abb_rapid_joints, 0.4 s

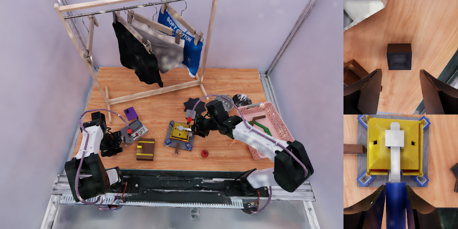R joints 36 79 51 -20 -27 -37, 252 -56 111, 21 71 -67, 98 -18 12, 26. L joints 18 69 40 -61 10 93, 163 363 47, 4 -17 -99, -97 -25 0, 52. Camera -165 40 956, 51 2 -86, 2 -100 -1
T_ROB_R: MoveAbsJ [35.5,79.4,50.6,-19.8,-27.2,-37.3], vmax, fine, tool0;
T_ROB_R: g_MoveTo 25.6;
T_ROB_L: MoveAbsJ [17.6,69.2,40.4,-61.0,9.8,93.4], vmax, fine, tool0;
T_ROB_L: g_MoveTo 52.0;

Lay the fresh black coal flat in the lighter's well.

T_ROB_R: MoveAbsJ [35.0,80.9,47.6,-15.2,-27.3,-37.3], vmax, fine, tool0;
T_ROB_R: g_MoveTo 0.0;
T_ROB_L: MoveAbsJ [16.6,70.8,37.2,-55.8,9.8,91.7], vmax, fine, tool0;
T_ROB_L: g_MoveTo 52.2;
